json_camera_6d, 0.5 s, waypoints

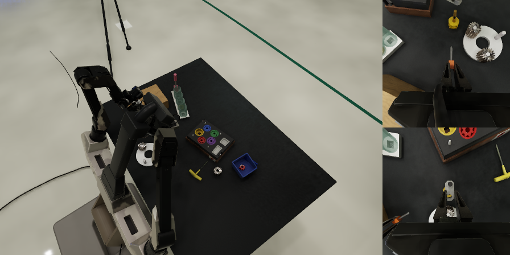R -107 63 1098, 46 31 83, 39 77 -50, 19. L -239 -16 1169, 62 73 29, -58 68 -45, 11. Camera 1038, -1 -55 -84
{"right": {"position": [-0.107, 0.063, 1.098], "rotation": [0.795, -0.559, -0.236, 0.393, 0.771, -0.502], "gripper": 0.019}, "left": {"position": [-0.239, -0.016, 1.169], "rotation": [0.523, -0.113, -0.845, -0.580, 0.679, -0.450], "gripper": 0.011}}

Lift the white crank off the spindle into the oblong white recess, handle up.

{"right": {"position": [0.082, 0.096, 1.083], "rotation": [0.622, -0.776, -0.101, 0.691, 0.605, -0.395], "gripper": 0.000}, "left": {"position": [-0.239, -0.016, 1.169], "rotation": [0.523, -0.112, -0.845, -0.580, 0.679, -0.449], "gripper": 0.000}}
